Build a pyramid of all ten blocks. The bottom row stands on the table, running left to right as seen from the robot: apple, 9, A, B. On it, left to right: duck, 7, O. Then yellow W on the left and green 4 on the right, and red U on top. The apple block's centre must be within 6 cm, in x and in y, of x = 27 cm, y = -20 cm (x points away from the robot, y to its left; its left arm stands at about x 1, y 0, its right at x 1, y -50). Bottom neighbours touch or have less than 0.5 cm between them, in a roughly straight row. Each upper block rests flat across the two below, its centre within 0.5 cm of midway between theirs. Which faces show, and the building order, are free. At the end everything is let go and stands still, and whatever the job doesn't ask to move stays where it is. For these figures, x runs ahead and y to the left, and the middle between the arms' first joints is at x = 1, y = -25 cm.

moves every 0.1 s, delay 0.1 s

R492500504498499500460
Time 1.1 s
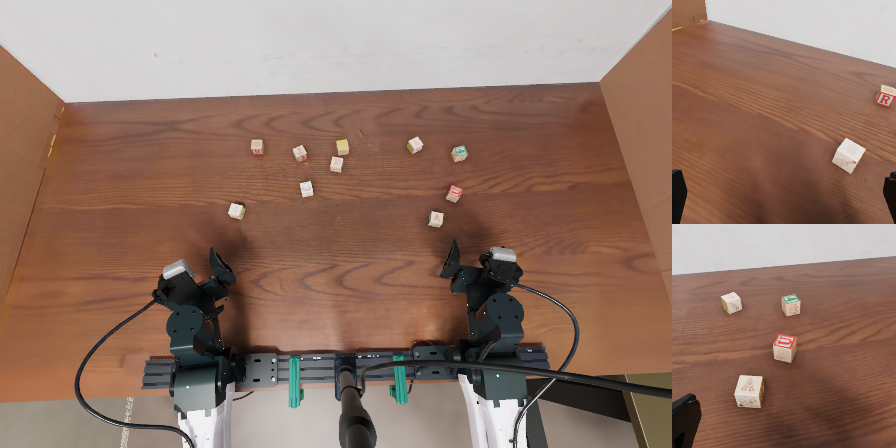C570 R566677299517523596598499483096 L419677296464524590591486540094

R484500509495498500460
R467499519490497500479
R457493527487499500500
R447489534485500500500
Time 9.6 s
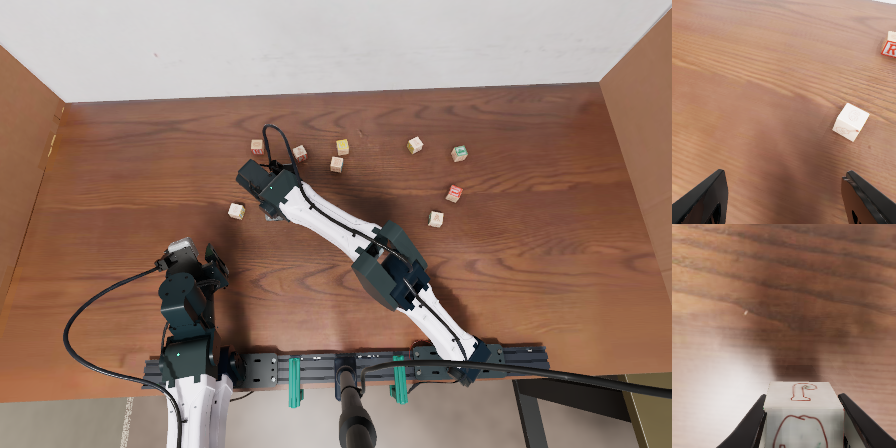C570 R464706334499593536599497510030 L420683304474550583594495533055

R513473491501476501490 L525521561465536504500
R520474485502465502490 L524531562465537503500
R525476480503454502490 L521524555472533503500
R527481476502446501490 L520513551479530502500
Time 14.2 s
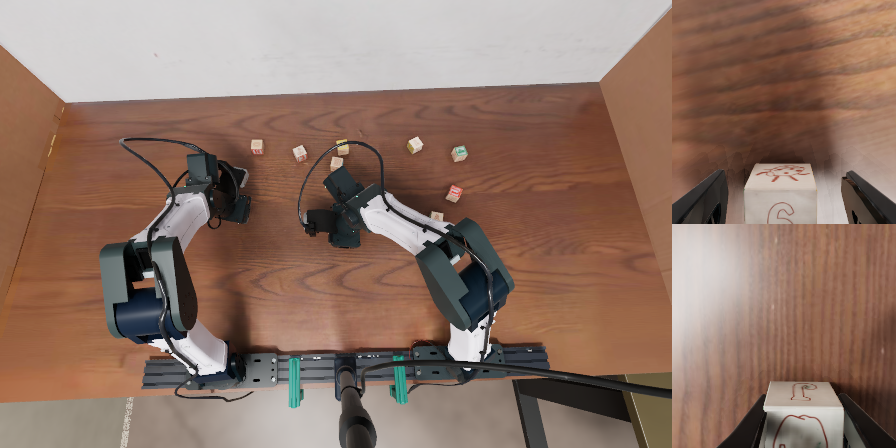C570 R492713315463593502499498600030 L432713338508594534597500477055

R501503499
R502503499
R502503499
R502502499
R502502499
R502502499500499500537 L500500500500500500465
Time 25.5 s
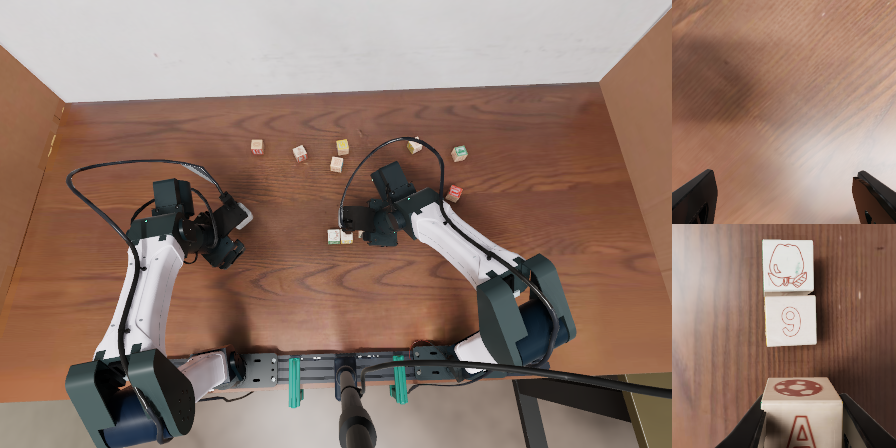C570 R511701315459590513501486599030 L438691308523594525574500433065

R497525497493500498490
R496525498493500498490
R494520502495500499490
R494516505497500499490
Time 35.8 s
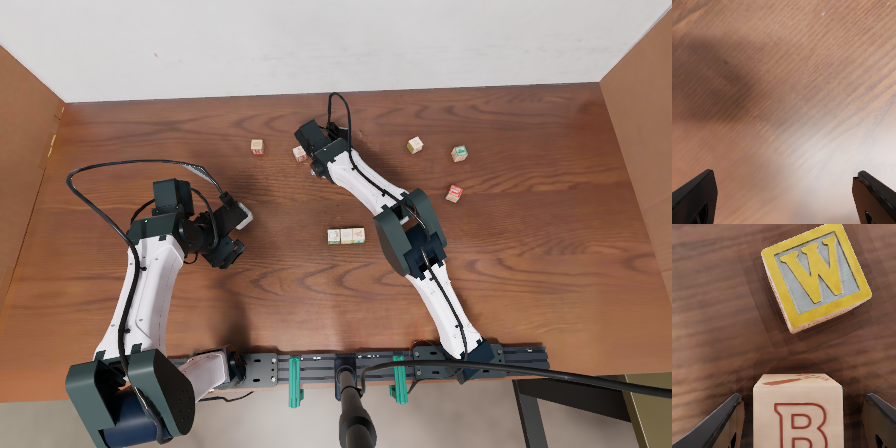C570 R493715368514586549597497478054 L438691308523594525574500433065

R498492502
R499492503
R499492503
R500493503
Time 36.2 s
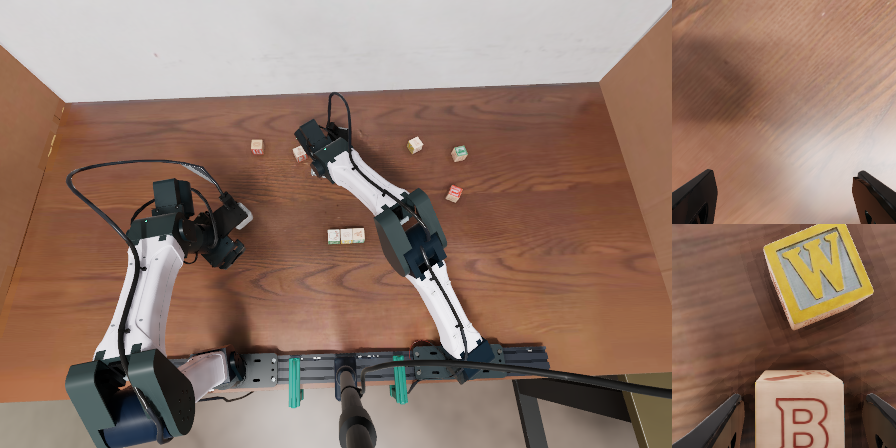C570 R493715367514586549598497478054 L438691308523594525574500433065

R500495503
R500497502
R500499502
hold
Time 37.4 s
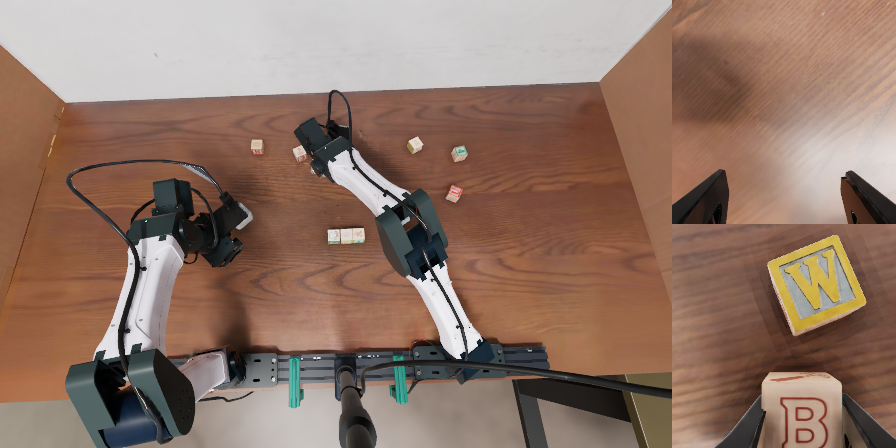C570 R493713368513585550597498478031 L438691308523594525574500433054

R501501499500500500490
R501501499500500500490
R500496500 L505500507501501500500
R499492502 L509500513501503499500
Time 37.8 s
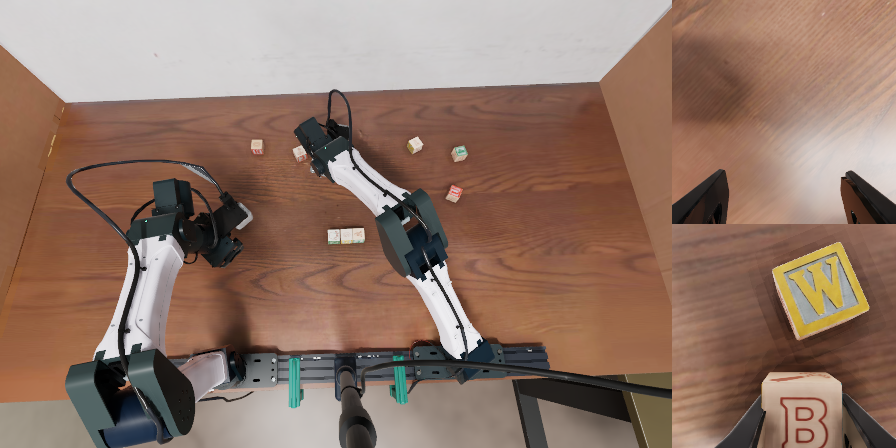C570 R493713369513585551597498478031 L438691308523594525574500433054

R498480503499500500490 L516499531502505497500
R497468505 L524498548503507496500
R499463499500495500490 L532494564506509494500
R502463491500489500490 L536493569506510492500
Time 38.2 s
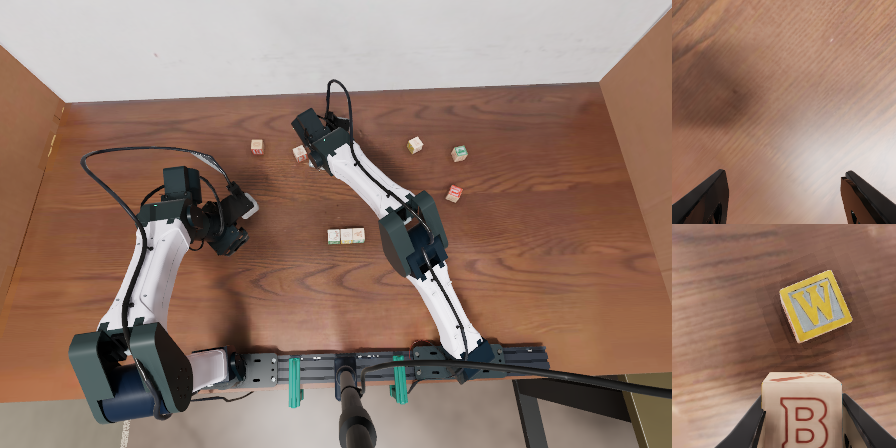C570 R492705369513585551598498478031 L441692317526593525570500429054

R509464475500476498490 L539497572506511491500
R514465463501465497490 L540501572506511491500
R520481452500454495490 L542506571506511491500
R522498446499446493490 L542509571506512491500
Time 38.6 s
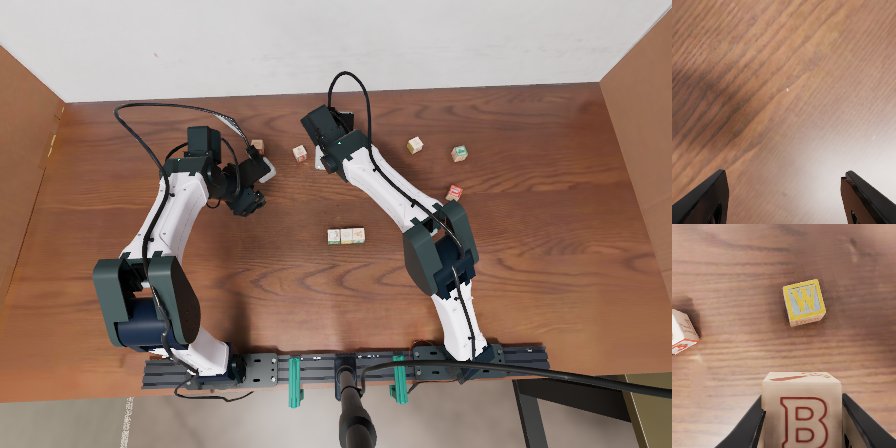C570 R496690362501582557600499499031 L451693340534590527563499422054

R521514441498441490490 L543509571506513490500
R518520438498437490490 L543510570506513490500
R514520438499435492490 L539507559505513492500
R512517439500434494490 L535504548505512493500
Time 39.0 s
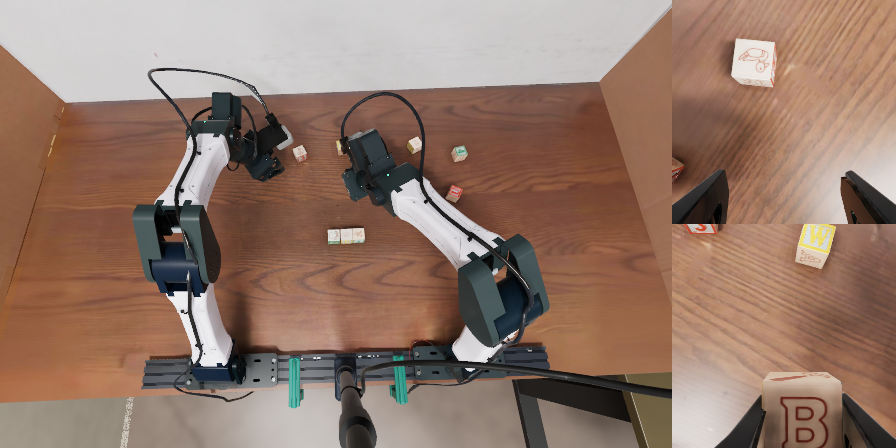C570 R508690344479582553587491548031 L460697363543586527555499416054

R510524439502434496490 L528501534505510494500
R510533437503433497490 L522499524504508495500
R507533442502439498490 L516500512502506496500
R504527449502446500490 L514502507502505497500
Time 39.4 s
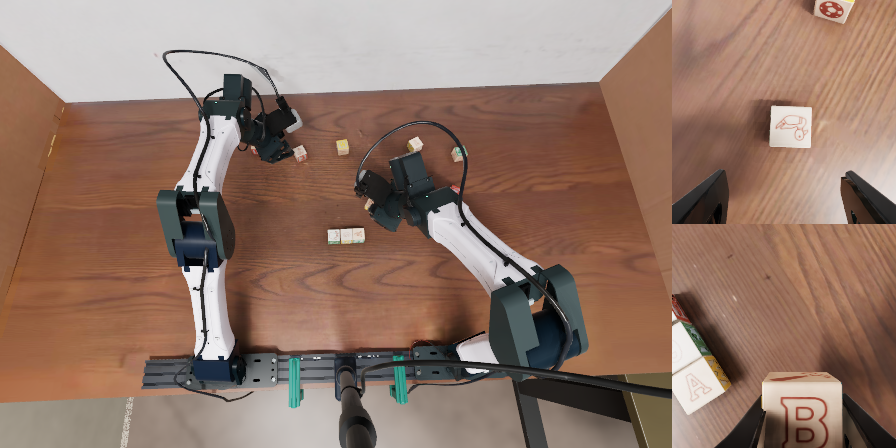C570 R517696327459584535545486588031 L465697374548583527550499413054

R499515463502459502490 L512504503501504498500
R497508472502470504490 L512504503501504498500
R496504482500481504490 L512505503501504498500
R496505485498488504490 L512505503501504498500
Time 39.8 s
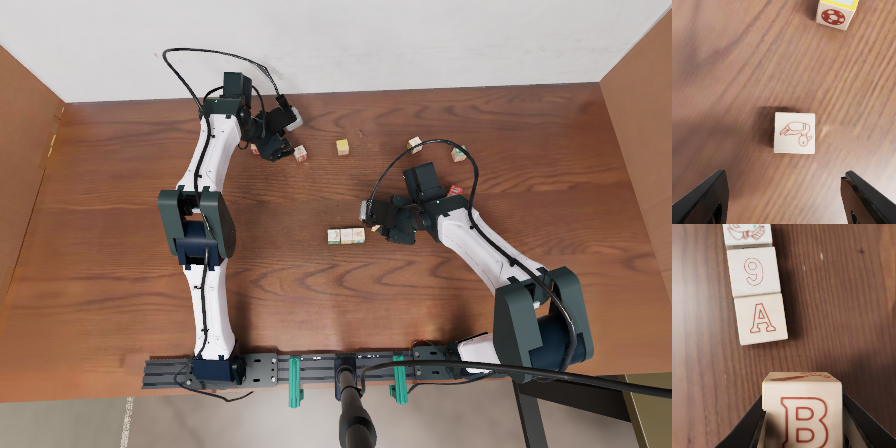C570 R520700318451585521510482598031 L466697375549583527549500413054

R496506489497493504490 L510504502501503499500
R496506489496495504490 L506502501
R496506490495496504490 L502499502
R497506490495497504490 L500499502
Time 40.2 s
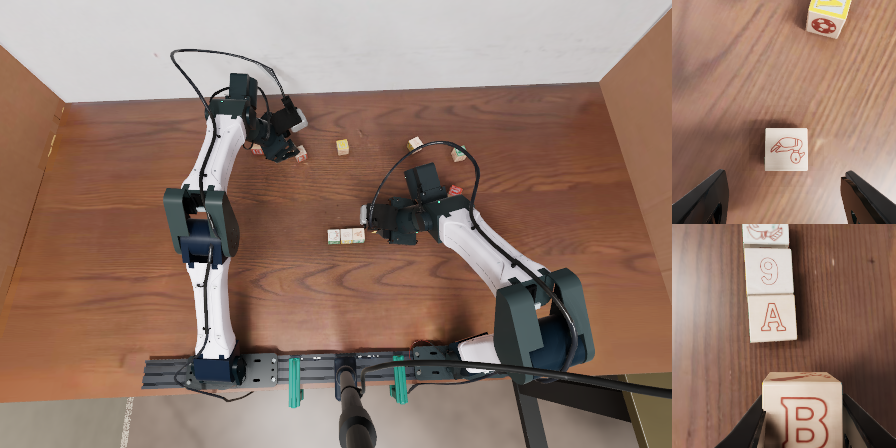C570 R520700317450584519504480598031 L469698375551582526546499411054

R497506491495498503490 L499499502
R498506493496499502490
R499505496497499501490
R500505498
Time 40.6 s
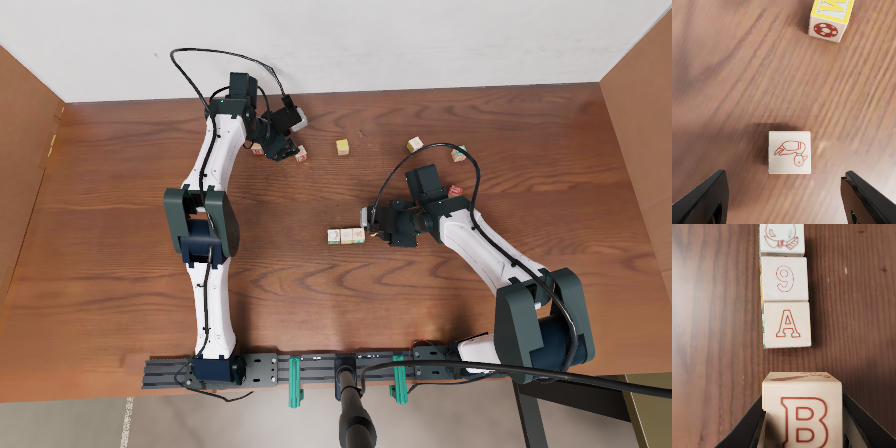C570 R519700315447583516502482598031 L469698375551582527546500411054

R500504499
R501504500
hold
hold
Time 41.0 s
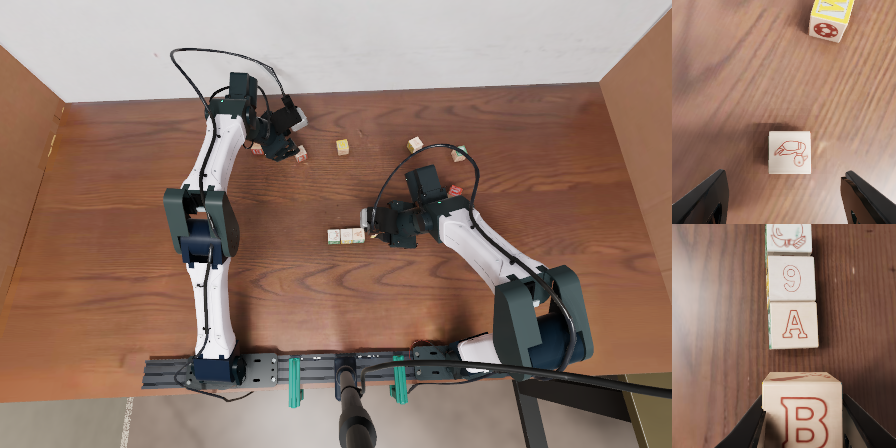C570 R519701315446583514502484599031 L469698375551582527546500411054

hold
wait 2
R498508500497500499490 L501510500
R496517499494499499490 L503519501499500500500
R495522500492499498490 L505527498497500500500
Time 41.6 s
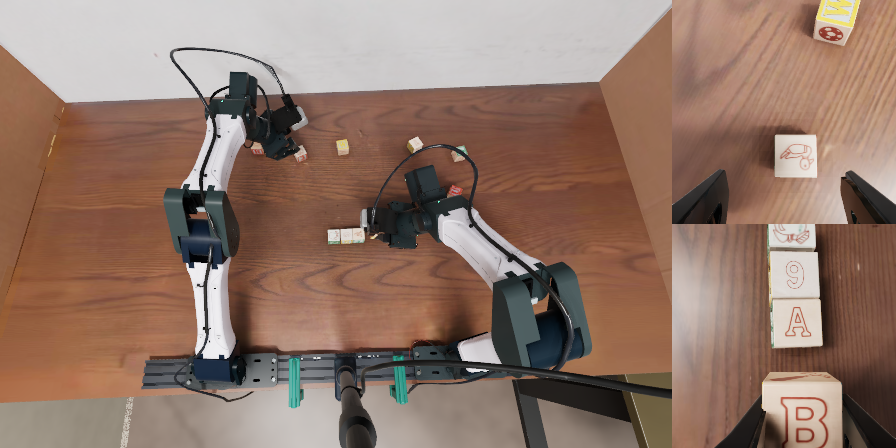C570 R520703314447584512502487599031 L469697377551581529546502411054

R494520503493499499490 L507535494494500500500
R492513508496499499490 L508535492494500500500
R491510509498498500490 L509531492494499500500
R490505509 L508525492495499500500
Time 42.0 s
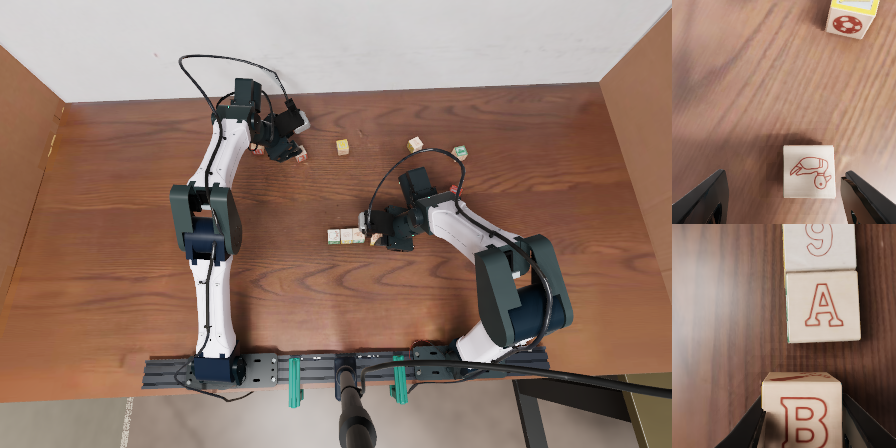C570 R520712314450586503501497600031 L470704379552581529545503411054

R490503508500498501490 L507523492495499500500
R490501508 L505521492494499500500
R491502507 L504520492494499500500
R493502504 L504517492495498500500
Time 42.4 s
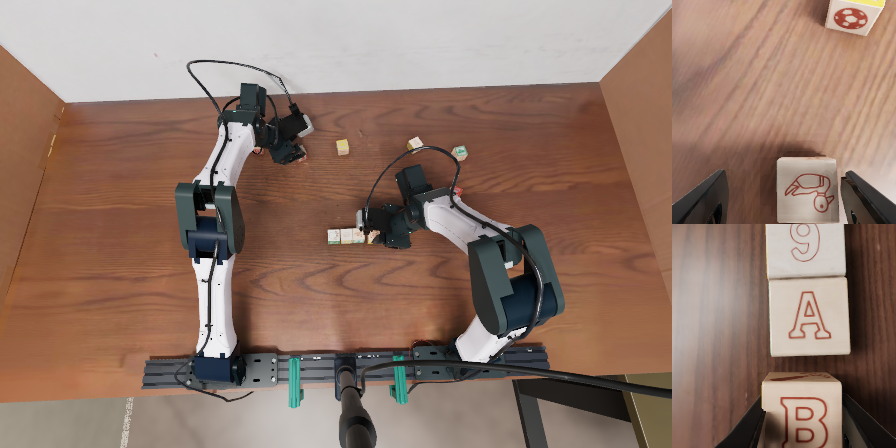C570 R518713315449586501501499600031 L472709379552581528545502411054

R494502503 L505513493496499500500
R494502503 L504510492496499500500
R494501503 L503509492495499501500
R494502503 L503510492495499501500
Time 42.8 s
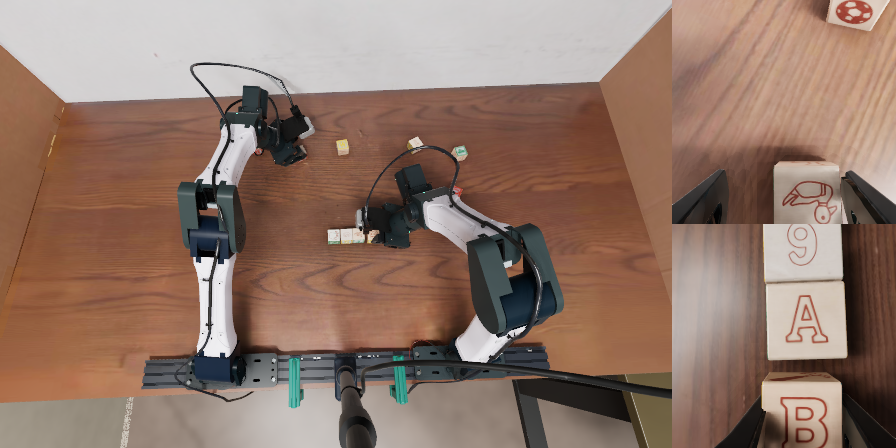C570 R518713315448586501500499600031 L472710379552581528545502411054

R496502502 L503509492496499500500
R499502502 L502507494497499500500
R501502501 L502506494497499500500
R501502501 L501503495
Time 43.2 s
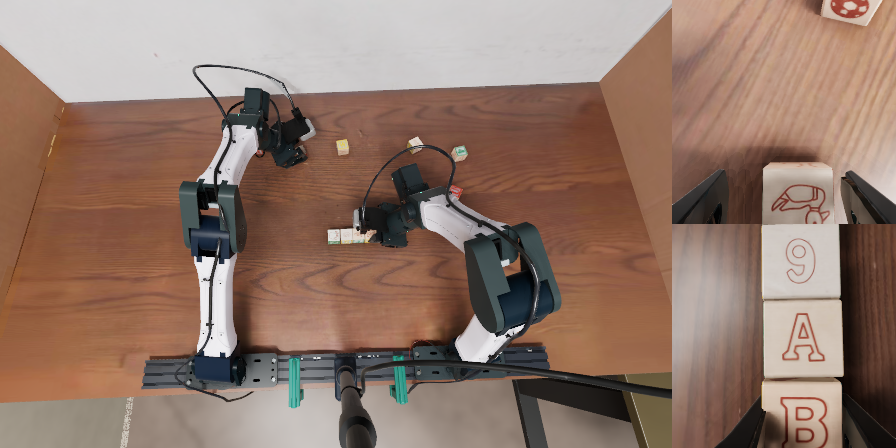C570 R516713316448585501499498600031 L473712378552581527545500411054

R501502501 L500502496
R502502500 L499500498
R502502500 L499497501
R502501500 L500496501
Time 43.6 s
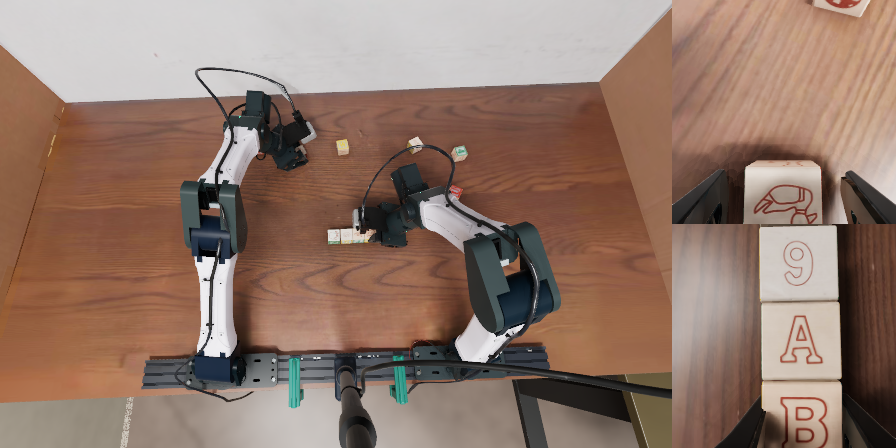C570 R516713316448585501499498600031 L473714377552582525546498411054

R502501500 L500496501
L500496501
L499496501
L500496501
L500496501
L500496501
R501501500500500499536 L500496501501500500466
R501501500500500499536 L500496501501500500466
R499498500500500500521 L500496501501500500484
R496493500 L500497501500500500491
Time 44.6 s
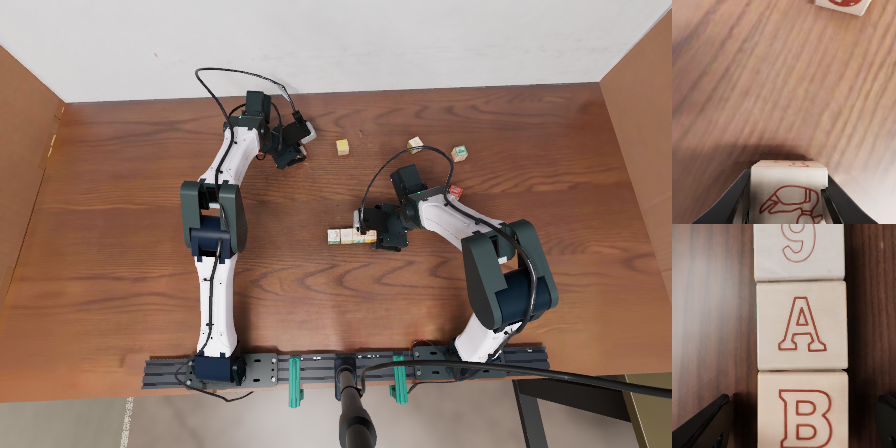C570 R518715316451587501500499600065 L473714377552582525546498411030

R496494500 L500497501500500500491
R496494500 L500496501501500500491
R494488505 L500492503
R492483511 L501488505
R491471514501500503500 L502476507
R492464514502501503500 L502465510
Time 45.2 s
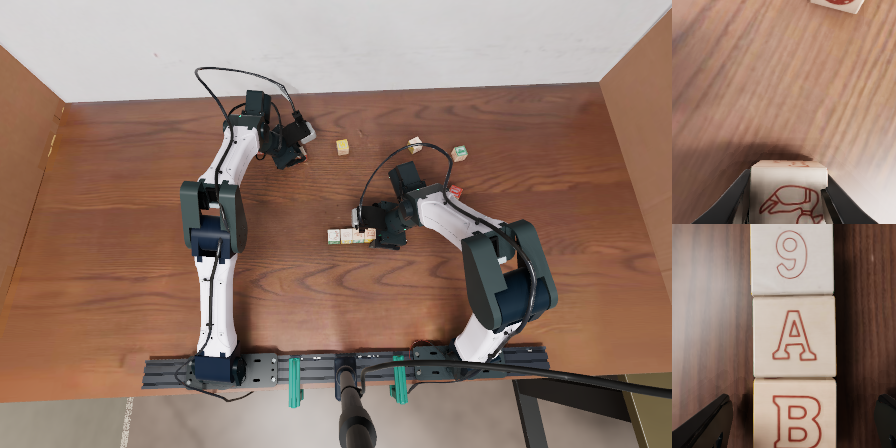C570 R516712317451587501499499600065 L473712376551583524546497411030

R499457516501505503500 L505460501502501499490
R505449521502508503500 L507459491502503499490
R517458539504518503500 L514462471502507499490
R529472553504526502500 L519461457504511499490
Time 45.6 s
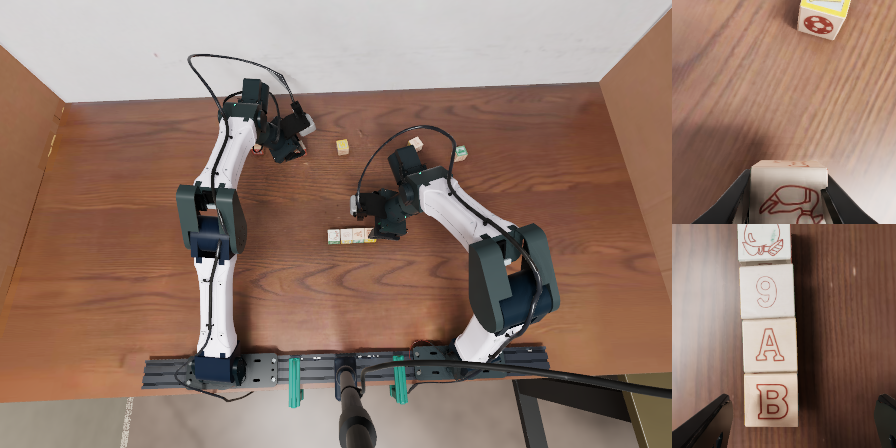C570 R516702321451587501503501600065 L474703374551583522546495411030

R542486562501535500500 L525474439504515499490
R548495569499539499500 L528488430503517499490
R552503571496542498500 L528501424501518499490
R554506570495544498500 L527505423500518499490
